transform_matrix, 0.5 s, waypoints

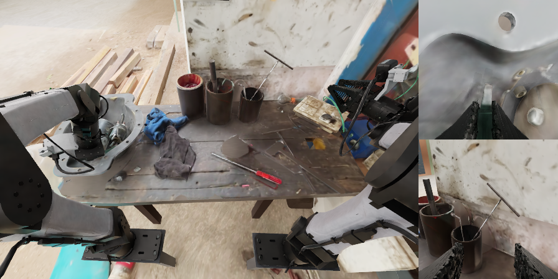R 367 -355 275, 82 58 0, 58 -82 0, 45. L 223 382 110, -2 44 -90, 84 49 22, 13. Camera -67 -17 575, 62 4 -78, 4 -100 -2
right matrix: 0.003 0.576 0.818 0.367 -0.002 -0.818 0.576 -0.355 1.000 -0.003 -0.001 0.275; gripper: 0.045
left matrix: -0.541 0.841 -0.020 0.223 0.751 0.494 0.437 0.382 0.378 0.221 -0.899 0.110; gripper: 0.013

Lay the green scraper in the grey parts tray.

right matrix: 0.003 0.576 0.818 0.367 -0.002 -0.818 0.576 -0.355 1.000 -0.004 -0.002 0.275; gripper: 0.046
left matrix: -0.543 0.840 -0.021 0.223 0.748 0.495 0.443 0.383 0.382 0.225 -0.896 0.113; gripper: 0.033
